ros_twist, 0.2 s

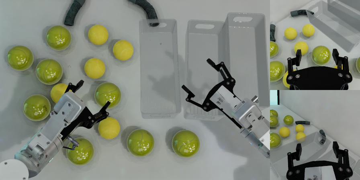R 537 -138 170, 73 68 -5, 66 -69 31, 70. L 508 102 130, 74 -50 -44, -61 -78 -15, 70. Camera 304 -2 867, 28 1 -96, -1 -100 -1

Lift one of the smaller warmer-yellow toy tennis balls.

right_twist: {linear: {x: -0.025, y: 0.119, z: 0.032}, angular: {x: -0.59, y: -0.06, z: 0.94}}
right_gripper: {position: 0.070}
left_twist: {linear: {x: -0.186, y: 0.021, z: -0.067}, angular: {x: 0.49, y: 0.88, z: -0.31}}
left_gripper: {position: 0.070}
